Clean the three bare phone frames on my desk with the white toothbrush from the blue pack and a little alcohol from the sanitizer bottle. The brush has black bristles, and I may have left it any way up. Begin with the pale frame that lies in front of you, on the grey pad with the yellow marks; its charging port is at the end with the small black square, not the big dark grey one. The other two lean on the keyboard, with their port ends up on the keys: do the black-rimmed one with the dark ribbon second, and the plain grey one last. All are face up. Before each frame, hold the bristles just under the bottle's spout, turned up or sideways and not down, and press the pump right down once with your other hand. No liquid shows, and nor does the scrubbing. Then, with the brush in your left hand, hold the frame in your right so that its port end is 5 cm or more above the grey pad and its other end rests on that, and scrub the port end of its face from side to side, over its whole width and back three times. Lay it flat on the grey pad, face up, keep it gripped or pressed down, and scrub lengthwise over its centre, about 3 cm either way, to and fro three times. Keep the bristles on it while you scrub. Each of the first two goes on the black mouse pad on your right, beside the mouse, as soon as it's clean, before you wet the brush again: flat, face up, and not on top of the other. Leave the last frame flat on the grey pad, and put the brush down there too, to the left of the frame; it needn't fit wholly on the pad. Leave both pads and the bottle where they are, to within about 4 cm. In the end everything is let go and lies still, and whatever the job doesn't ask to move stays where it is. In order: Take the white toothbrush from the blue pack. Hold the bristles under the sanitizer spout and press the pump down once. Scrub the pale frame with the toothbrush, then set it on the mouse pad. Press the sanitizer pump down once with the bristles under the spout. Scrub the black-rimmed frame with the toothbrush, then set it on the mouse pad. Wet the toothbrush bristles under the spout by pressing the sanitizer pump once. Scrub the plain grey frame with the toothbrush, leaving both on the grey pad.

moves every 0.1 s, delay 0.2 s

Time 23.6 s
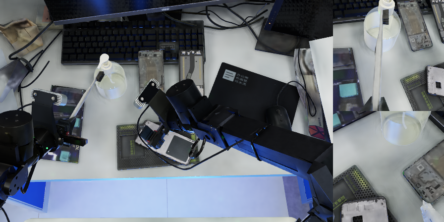C567 R500700328445577532550499587086 L452682324535562570594482470007

R514524480496494496500
R505511491498497499500
R501504496
R499501497
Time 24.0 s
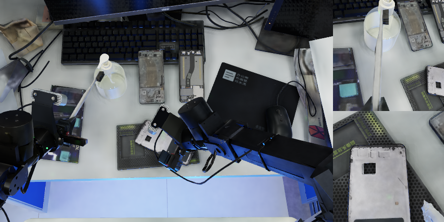C567 R507709320450583524543500590086 L452682324535562570594482470007

R499501497
R499501497
R499501497
R499501498
hold
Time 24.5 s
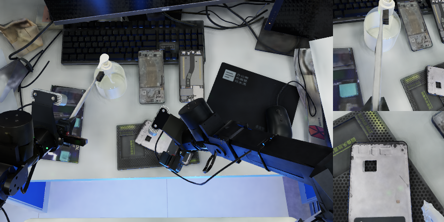C567 R507709320449583523542501591086 L452682324535562570594482470007

hold
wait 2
R498502500
R496504502
R496505502
